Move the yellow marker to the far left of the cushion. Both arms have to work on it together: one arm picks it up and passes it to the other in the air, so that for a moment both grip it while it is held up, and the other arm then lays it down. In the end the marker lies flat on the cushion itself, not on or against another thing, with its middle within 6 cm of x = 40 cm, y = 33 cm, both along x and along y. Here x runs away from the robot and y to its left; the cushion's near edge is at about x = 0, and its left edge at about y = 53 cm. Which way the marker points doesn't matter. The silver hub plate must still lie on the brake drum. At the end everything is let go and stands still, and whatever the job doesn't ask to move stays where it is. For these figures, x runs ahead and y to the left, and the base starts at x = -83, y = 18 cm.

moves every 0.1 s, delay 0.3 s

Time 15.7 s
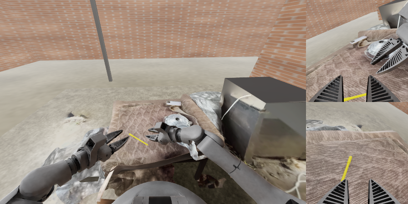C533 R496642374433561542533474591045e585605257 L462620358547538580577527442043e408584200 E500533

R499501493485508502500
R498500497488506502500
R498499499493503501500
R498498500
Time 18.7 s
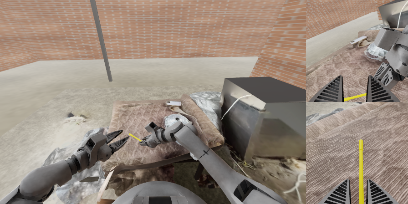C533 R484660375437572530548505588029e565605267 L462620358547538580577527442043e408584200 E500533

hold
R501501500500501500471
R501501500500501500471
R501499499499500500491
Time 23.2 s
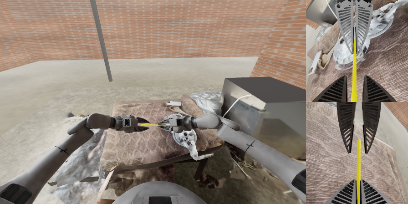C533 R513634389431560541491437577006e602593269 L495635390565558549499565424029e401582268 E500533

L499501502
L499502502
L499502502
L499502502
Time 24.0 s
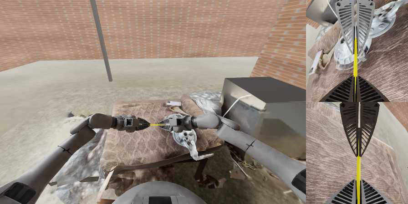C533 R513634389431560541491437577006e602593269 L496635391565558550500566425002e402583269 E500533

L499501501500500500518
L499500501500500500518
L500500500500500500513
L501499499
hold
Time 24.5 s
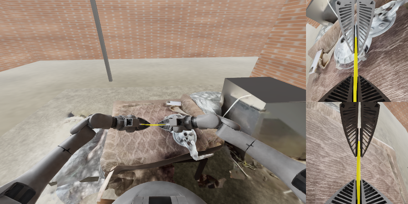C533 R513634389431560541491437577006e602593269 L495636391564558550500566424017e402583269 E500533

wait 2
L501501501
L501503503
L501502502
hold
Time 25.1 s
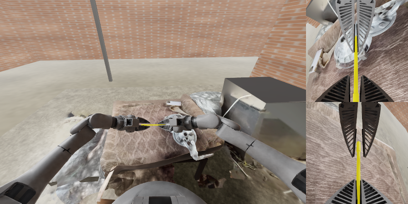C533 R513634389431560541491437577006e602593269 L495636392564558550500565424019e402583269 E500533

L501500500501501500481
L501500500501501500481
L501500501500500500495
L501500501500500500495
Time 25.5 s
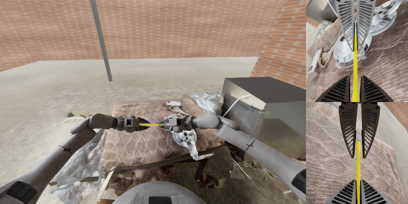C533 R513634389431560541491437577006e602593269 L495637392565558550500566424006e402583270 E500533

L500500500500500500495
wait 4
R500500500500500500539
R500500500500500500539
R500500500500500500528
R500500500500500500505
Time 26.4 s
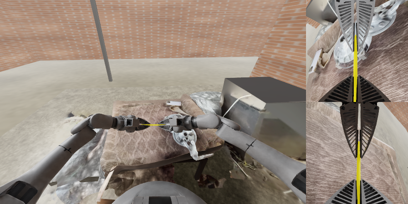C533 R513634389431560541491437577016e602593269 L495637392565558550499566425006e402583270 E500533

hold
hold
hold
R509494494 L495499507499497499495
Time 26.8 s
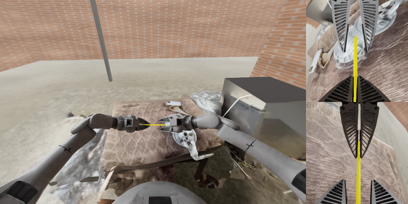C533 R513634389431560541491437577043e604592268 L495637392565558550499566425006e402583270 E500533

R517487488 L490499515497494497495
R526484482 L482498526494489495495
R530484479 L477497535493486494495
R529487479 L471499543490481492495
R526489479 L467500548488477491495
R520492483 L469501547488476490495
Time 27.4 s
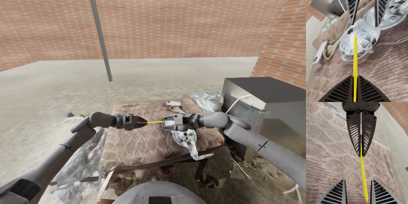C533 R521625384430559541491436576043e610589263 L488637401561558555513560421006e404583272 E500533

R515496487 L472502544488476490495
R508499492 L475506540488476490495
R503502496 L477506538488476490495
L481509532488477489495
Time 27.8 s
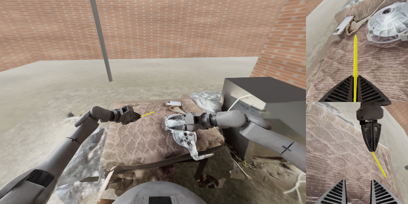C533 R530620378431559541491436577043e617584257 L472640422547562563551540424006e411584280 E500533

L483510529488476489495
L487515524488476490495
L491516521488477490495
L494519516488477489495
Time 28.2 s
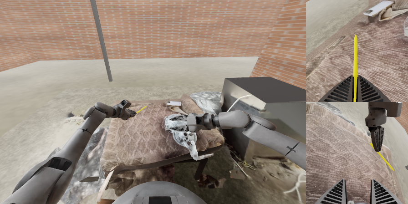C533 R530620378431560541491437577043e618583257 L462644433534566566576522439006e419584287 E500533

L497520513488477489495
L503524508492487493495
L507525506497496497495
L502517504
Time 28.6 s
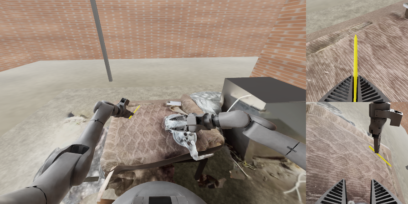C533 R530620378431560541491437577043e618583256 L455654439521574564594502467006e429582295 E500533

L502509502
L502503502
L501501502
L501500502
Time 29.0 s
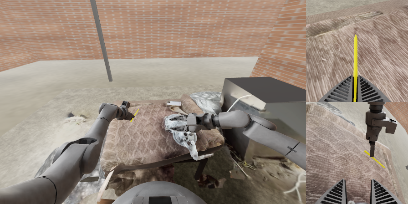C533 R530620378431560541491437577043e618583256 L456662440520575563596499471006e433580299 E500533

hold
hold
hold
L501500500500500499531
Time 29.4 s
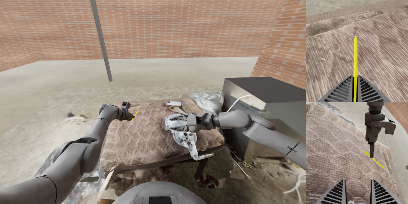C533 R530620378431560541491437577043e618583256 L456662441521575563596499471006e433579300 E500533

L501500500500500499531
L501499501500500500521
hold
hold
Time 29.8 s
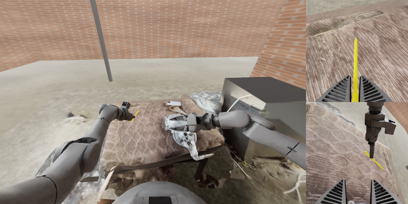C533 R530620378431560541491437577043e618583256 L456663441521575563596498471034e433579300 E500533

hold
hold
L498488495
L497476491
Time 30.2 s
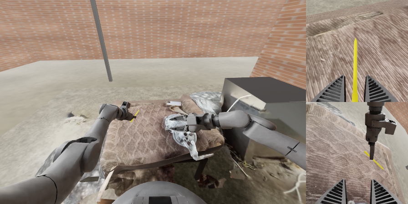C533 R530620378431560541491437577043e618583256 L457661441521575563596498471035e432580298 E500533

L493467480
L489460471
L488468471
L490478475
L494492485
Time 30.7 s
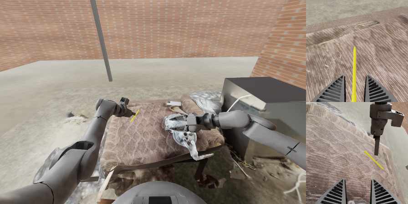C533 R530620377431560541491437577043e618583256 L456647435522574564596497471035e430583295 E500533

L496500493
L498504496
L498503497
L498503498
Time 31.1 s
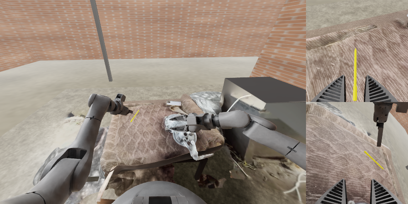C533 R530620377431560541491437577043e618583256 L453640430521574564596498471035e427586291 E500533

L499504498
L499503498
L499502498
hold
hold
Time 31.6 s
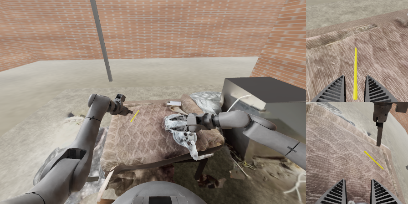C533 R530620377431560541491437577043e618583256 L453641429521575563596498471035e427586291 E500533

hold
hold
hold
hold
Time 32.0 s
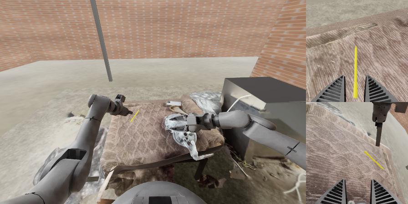C533 R530620377431560541491437577043e618583256 L453641429521575563596498471035e427586290 E500533

hold
hold
hold
hold
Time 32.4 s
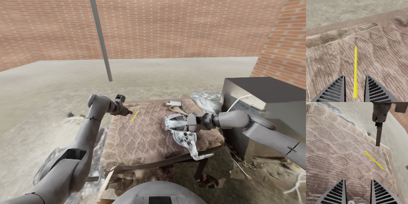C533 R530620377431560541491437577043e618583256 L453641429521575563596498471035e427586290 E500533

hold
hold
hold
hold
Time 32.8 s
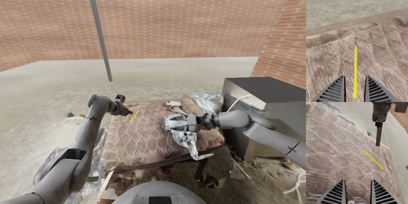C533 R530620377431560541491437577043e618583256 L453641429521575563596498471035e427586290 E500533

done
